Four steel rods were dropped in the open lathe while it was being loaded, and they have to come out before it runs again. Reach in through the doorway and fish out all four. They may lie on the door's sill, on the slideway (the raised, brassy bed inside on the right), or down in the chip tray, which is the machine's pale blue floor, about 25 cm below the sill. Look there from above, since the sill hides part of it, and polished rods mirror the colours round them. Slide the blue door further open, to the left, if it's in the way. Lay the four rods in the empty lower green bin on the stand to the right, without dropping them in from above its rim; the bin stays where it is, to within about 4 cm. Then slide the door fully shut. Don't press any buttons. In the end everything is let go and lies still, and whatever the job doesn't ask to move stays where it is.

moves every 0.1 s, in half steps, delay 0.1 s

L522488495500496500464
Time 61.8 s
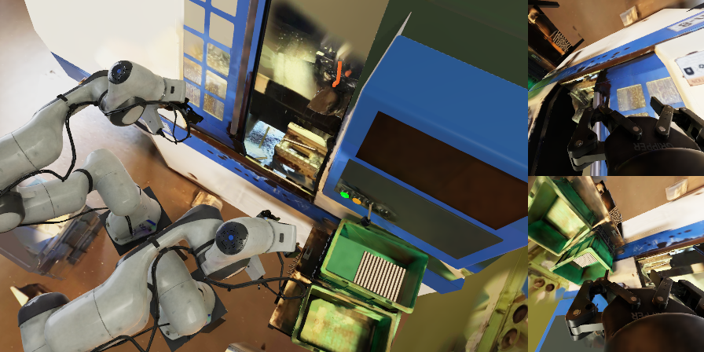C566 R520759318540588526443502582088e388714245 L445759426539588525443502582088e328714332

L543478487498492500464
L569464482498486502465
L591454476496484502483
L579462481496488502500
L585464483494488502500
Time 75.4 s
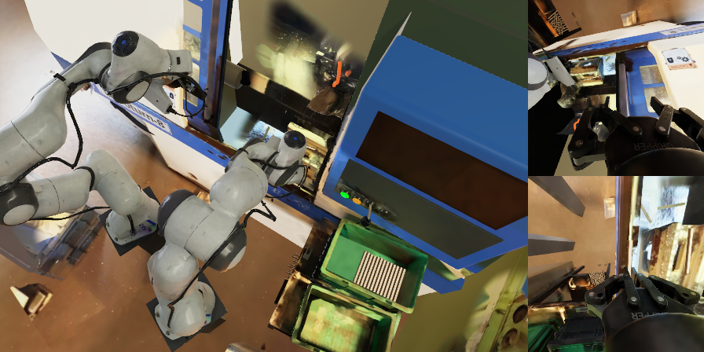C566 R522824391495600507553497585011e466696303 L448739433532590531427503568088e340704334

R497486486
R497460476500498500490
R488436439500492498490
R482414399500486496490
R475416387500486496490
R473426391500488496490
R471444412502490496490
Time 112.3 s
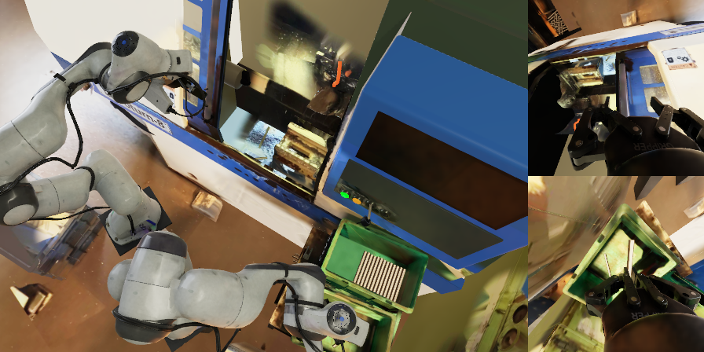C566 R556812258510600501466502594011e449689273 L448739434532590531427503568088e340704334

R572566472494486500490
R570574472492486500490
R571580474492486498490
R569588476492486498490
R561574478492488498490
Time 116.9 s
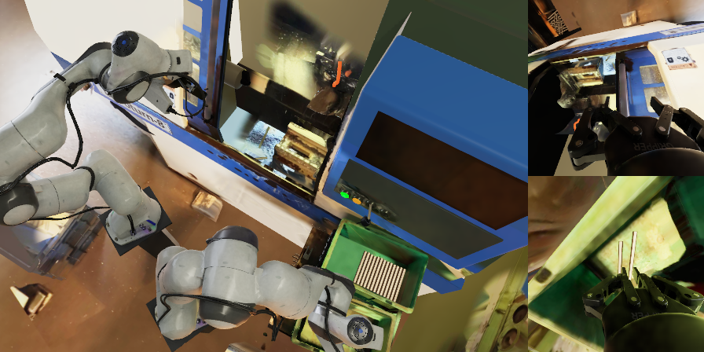C566 R574835252512599500452506588020e479699279 L448739434532590531427502568088e340704334

R407376546508506496500
R390382563510508495500
R403410556508506496500
R396412566510506493500
R398430568508508494500
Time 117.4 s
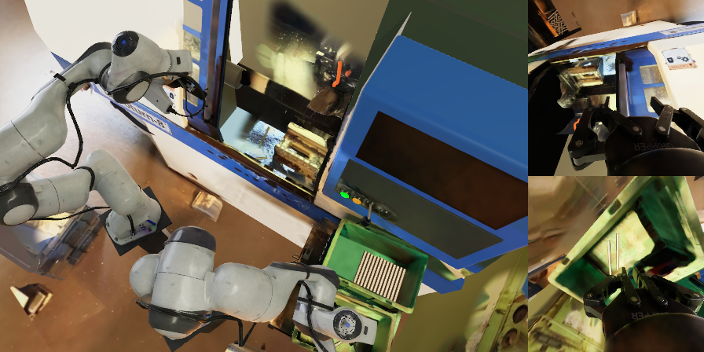C566 R564817260517598505454504589020e456690275 L448739434532590531427502568088e340704334

R398440574508510494500
R401446580508510494500
R418458563506506496500
R422464563502508496513
R424468565500510496513
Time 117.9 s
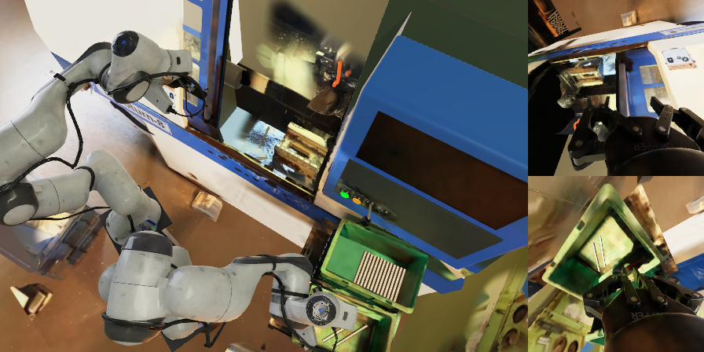C566 R552809272522597509459501591021e437688272 L448739434532590531427502568088e340704334

R422468575500512496512
R431474558500510496500
R433474558498512494500
R433476558496514494500
R432478570494516494500
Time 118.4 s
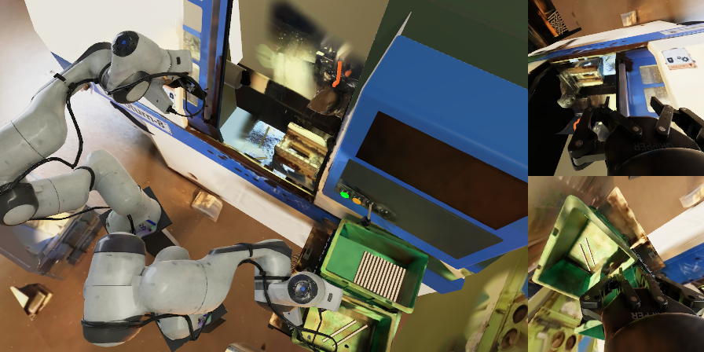C566 R544806285525596509464500593033e425689272 L448739434532590531427502568088e340704334

R443482554494512494500
R445484555492512494500
R447486555492514494500
R446486567492518494500
R453488551492514496500
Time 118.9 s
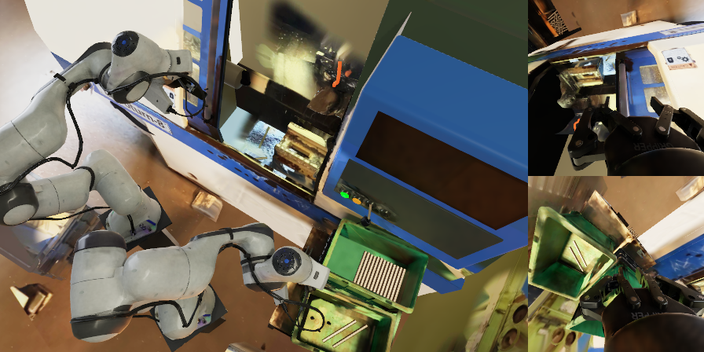C566 R538804300527596506471502596033e417691274 L448739434532590531427502568088e340704334

R453490555492516494500
R455492559492516494500
R452492571490518495500
R457492555492514496500
R459492557492516496500
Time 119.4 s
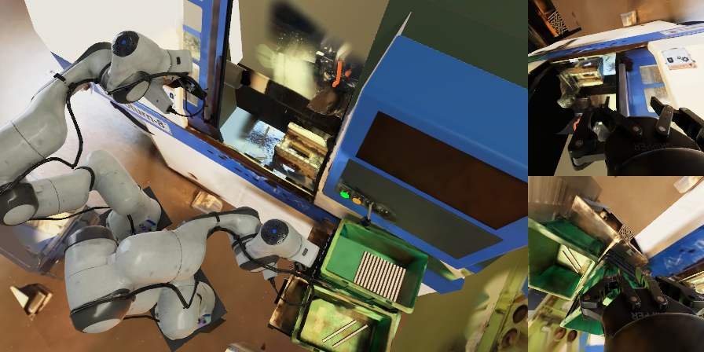C566 R533804314529596501478505597033e414692278 L448739434532590531427502568088e340704334

R463492558492518494500
R464490570492520494500
R471490556492516494500
R473492558492514494500
R476496562492516496500
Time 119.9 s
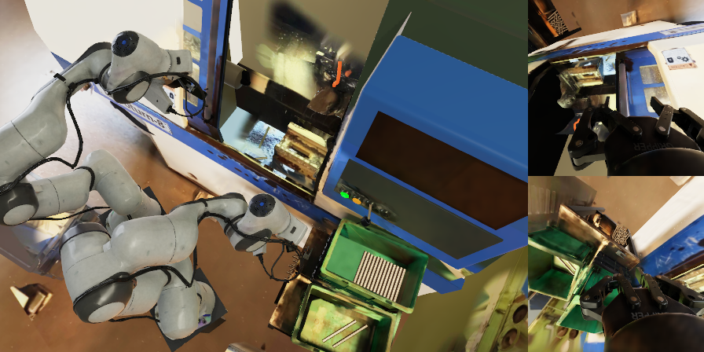C566 R528804327532595497486507599033e412692281 L448739434532590531427502568088e340704334

R476500574492518496500
R483502557492516496500
R488506561492516496500
R492510563492516496500
R492512573492518496500
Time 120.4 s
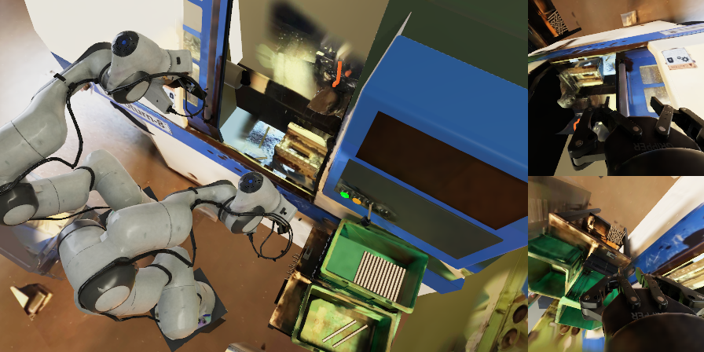C566 R523804341534594494493509599033e413692285 L448739434532590531427502568088e340704334

R495510556494514498500
R496510560494514498500
R498508564494516498500
R496510574494518498500
R498508560494514498500
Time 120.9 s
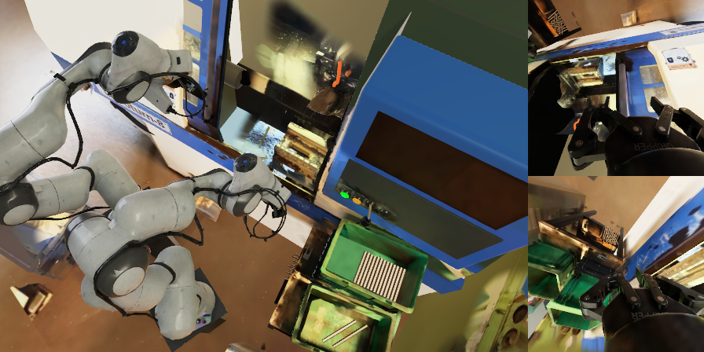C566 R520806355535593491500509600033e418691291 L448739434532590531427502568088e340704334

R500508564494512500500
R502508566494514500500
R501508576494514498500
R502508562496512500500
R502508568496512502500
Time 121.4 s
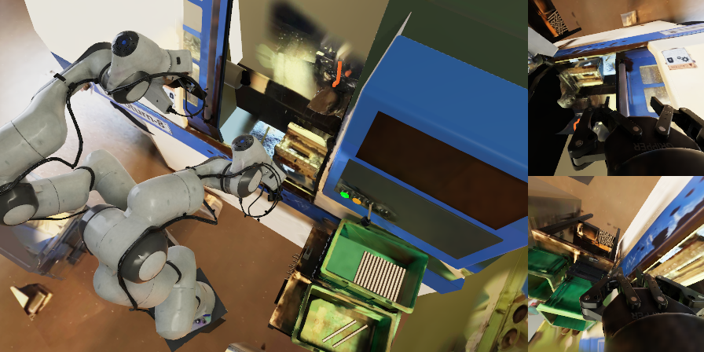C566 R517807370534593489505510599033e429690296 L448739434532590531427502568088e340704334

R506508570496512502500
R505508580496512502500
R506508566498512504500
R506510572498510506500
R509512576498510508500
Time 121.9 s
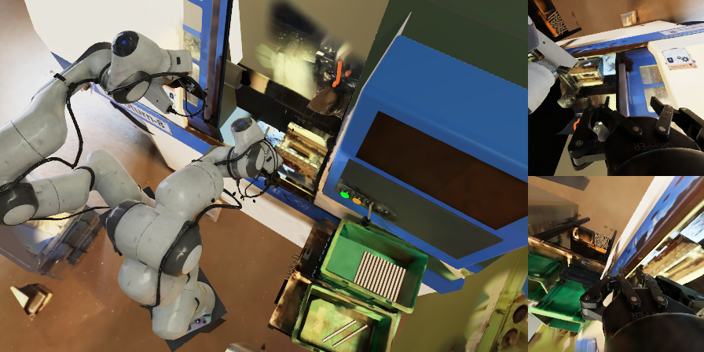C566 R515808383532594487508511599033e448691298 L448739434532590531427502568088e340704334

R505514588498512508500
R502516572498510506500
R502522574496510506500
R506526574496510504500
R507524584494510504500
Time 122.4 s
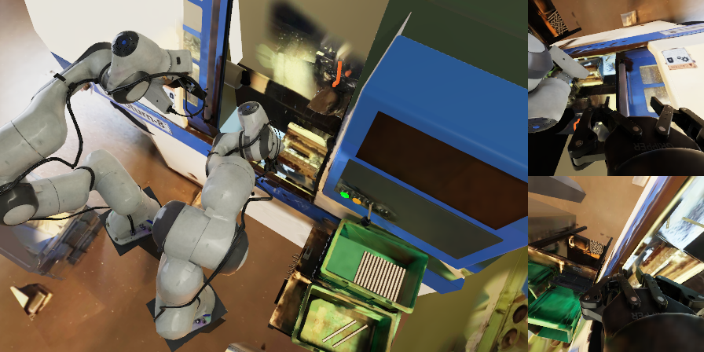C566 R513810397524596487511511599033e470697300 L448739434532590531427502568088e340704334

R510520568494508500500
R508526570494508502500
R508532572494508502500
R509536580494510502500
R512530563496508500500
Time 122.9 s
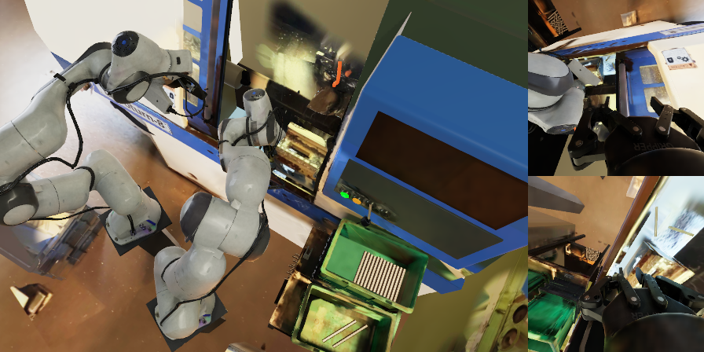C566 R510814411516598486511512599033e481707309 L448739434532590531427502568088e340704334

R508540564496510500500
R506546564494510500500
R504552570494510502500
R507544558494508498500
R503552556494510500500
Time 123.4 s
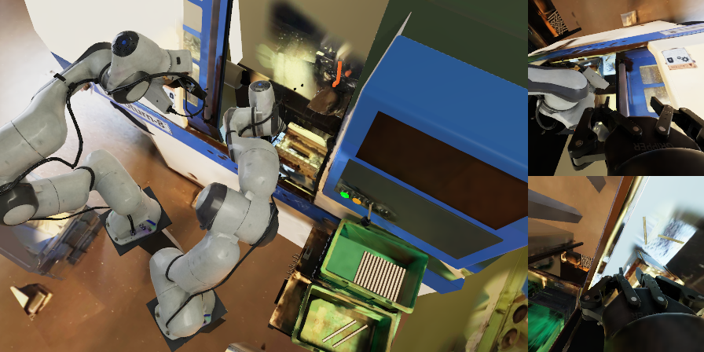C566 R507821424507599486512513598033e486717320 L448739434532590531427502568088e340704334

R503560554494510500500
R499566556494510500500
R503554544494510498500
R501562542492510498500
R500568540492510498500
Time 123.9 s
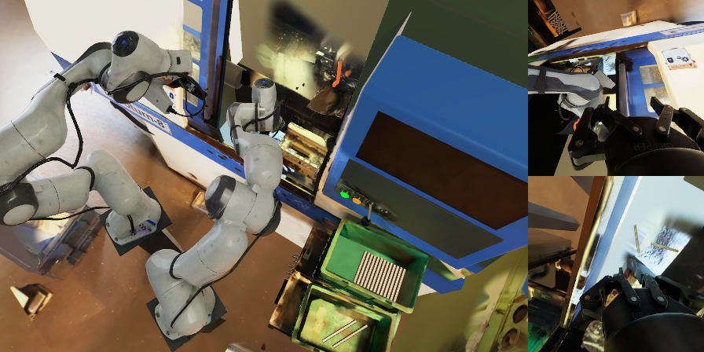C566 R504832433500599486514514598033e488729329 L448739434532590531427502568088e340704334

R499576542492510498500
R500562532492508496500
R498568528492508496500
R500572526492508494500
R500580526492508494500
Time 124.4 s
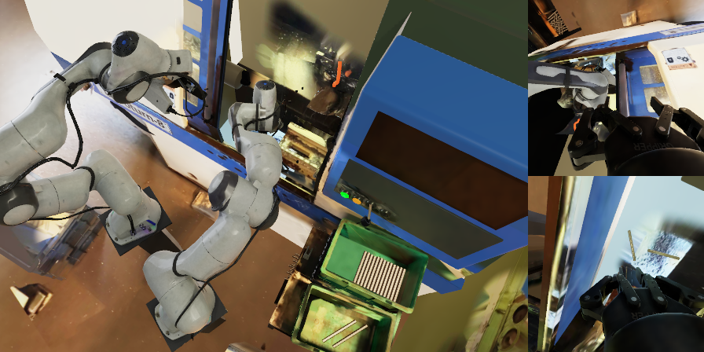C566 R501845440496599484515516598033e488741337 L448739434532590531427502568088e340704334

R503564520494506492500
R503572518494506492500
R505574516493506490500
R507576516495504488500
R507570518495504488500
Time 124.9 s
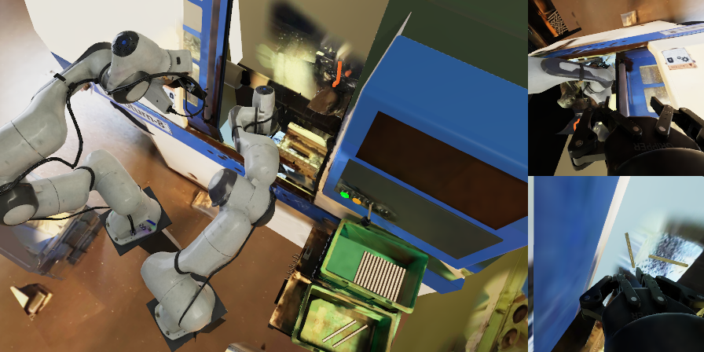C566 R498859442494598482516519597033e486751343 L448739434532590531427502568088e340704334

R509562515495504488500
R513552511497504488500
R517542509497502486500
R518534507497502486500
R518526505497502486500
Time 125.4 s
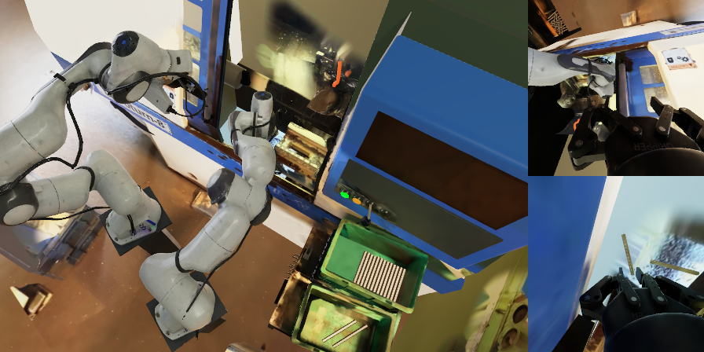C566 R497869444494598481517520597033e483758346 L448739434532590531427502568088e340704334

R518522505497502486500
R518522505497500486500
R518522505497500486500
R516522505497500486500
R516518505497500486500
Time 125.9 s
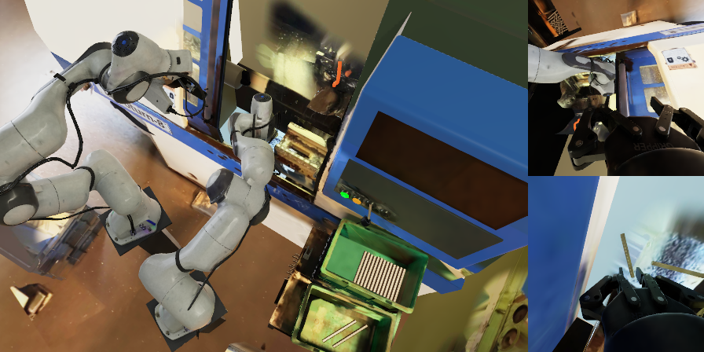C566 R497873444495598480518520596033e482761347 L448739434532590531427502568088e340704334

R518512505497500486500
R518506503497500486500
R520502503497500486500
R520500501497500486500
R520500501497500486500
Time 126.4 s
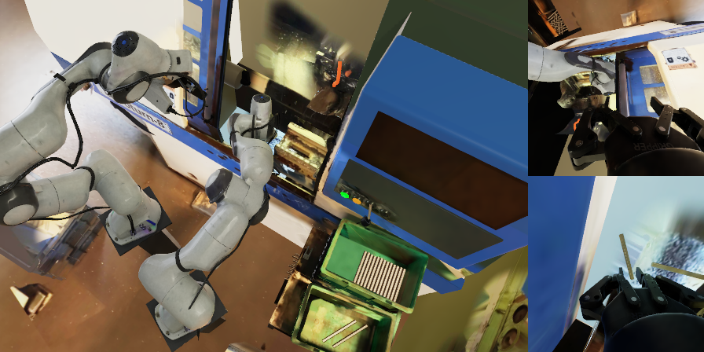C566 R497874445495598480518520596033e481762348 L448739434532590531427502568088e340704334

R518502499497500486500
R518502499497500486500
R518502499497500486500
R518502499497500486500
R518502499497500486500
R516500501497500488500
R510500501498500492500
R506498500
R506498498
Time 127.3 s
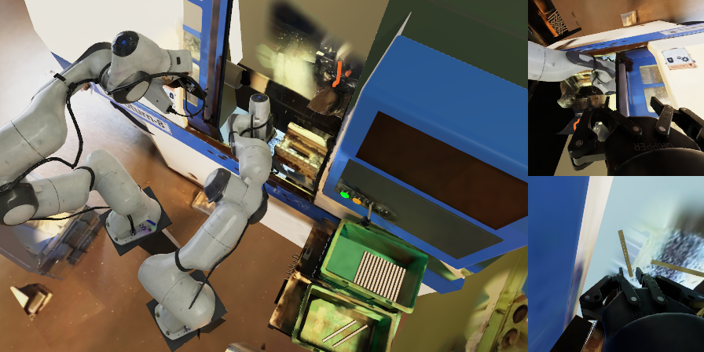C566 R498874445500598480518520596033e480763349 L448739434532590531427502568088e340704334

R506500496
R506500496
R506500496
R504500496
R504500496
R504500496
R504500496
R504500496
R502500496
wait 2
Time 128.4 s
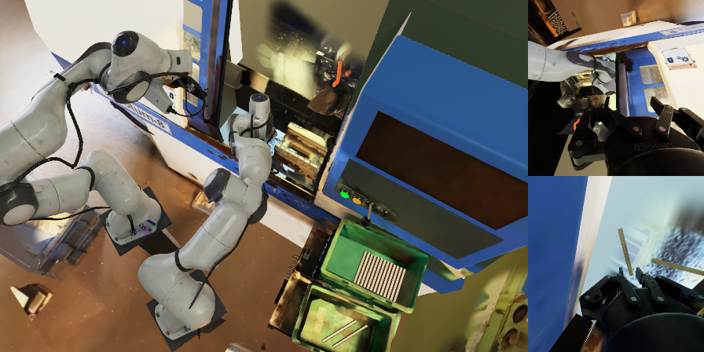C566 R499874445501598479518520596033e480763349 L448739434532590531427502568088e340704334

hold
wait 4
R498520498
R496540496
R496550496
R500554500
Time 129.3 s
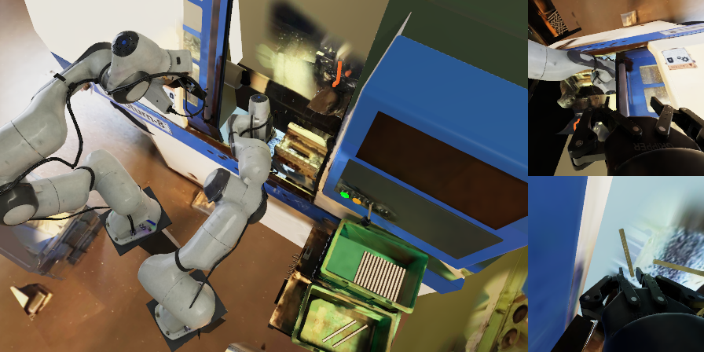C566 R498877443500597478518522596033e480765349 L448739434532590531427502568088e340704334

R502544504
R504534508
R505522510
R507514510
R507512510
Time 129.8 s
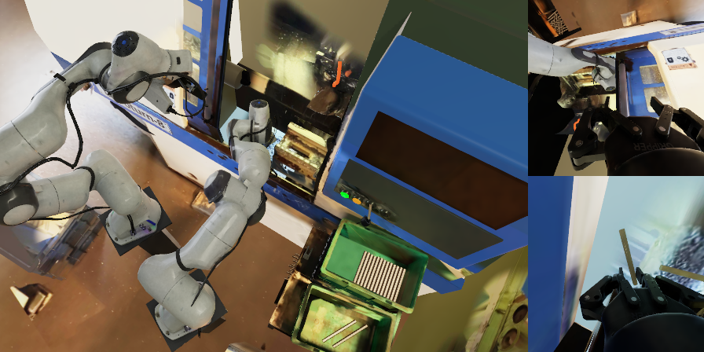C566 R498884443499597477519522596033e479769350 L448739434532590531427502568088e340704334

R506512508
R506510508
R504508508
R504508508504498500466
R504508508504498500466
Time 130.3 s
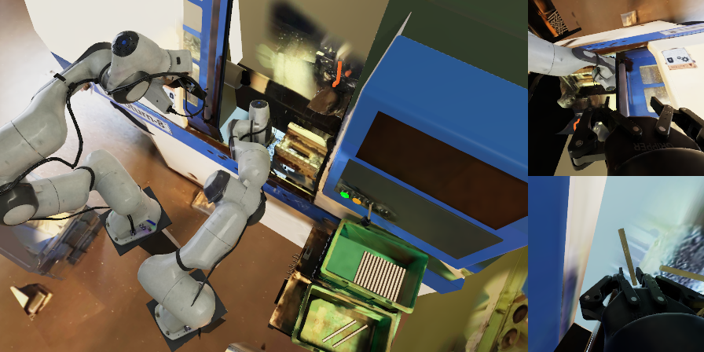C566 R498884443500597477519522596031e479770350 L448739434532590531427502568088e340704334

R504508508504498500468
R504508508504498500484
R502508506504498500488
R502506506504498500488
R502506506504498500488
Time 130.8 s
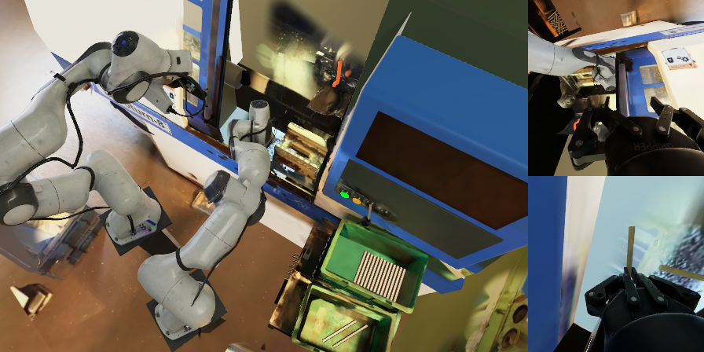C566 R498884443500598478519522596011e479769350 L448739434532590531427502568088e340704334

R502506504
R502506504
R502506504
R502506504
R502476508
R503444510504498502490
R501398514504500508490
R501354518503500514490
R497320514503500524490
R494352500501500522490
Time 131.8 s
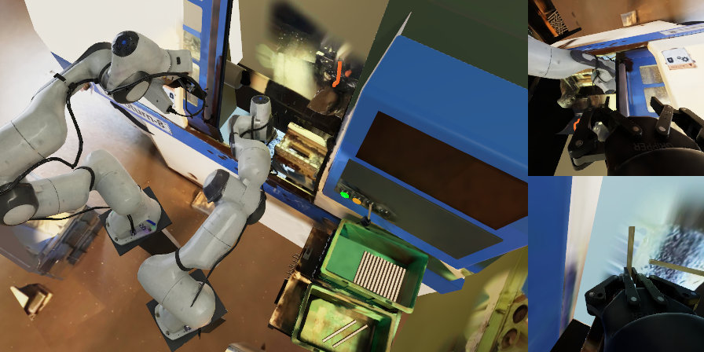C566 R500872448498598481520519596011e479765349 L448739434532590531427502568088e340704334

R494352494501500524490
R491356485502498526490
R487344477502498530490
R491332458504496528490
R497324442503494524490
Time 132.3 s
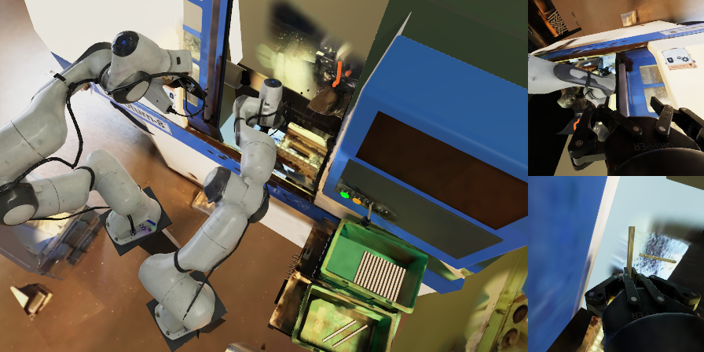C566 R502847449486598485520518596011e482753346 L448739434532590531427502568088e340704334

R493368442501492518490
R491380414501490512490
R490388394500488508490
R490390368500486504490
R491414386500488502490
